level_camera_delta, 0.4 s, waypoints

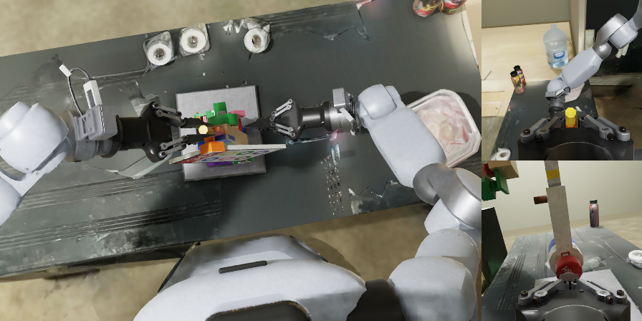R 17 1375 302, -96 26 -7, -4 11 99, 0. L -52 1010 215, 81 57 15, 16 3 -99, 15. Camera 1500, 0 99 16, 100 0 0

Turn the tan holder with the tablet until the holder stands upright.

R500500500500500500500 L545499503500501511485
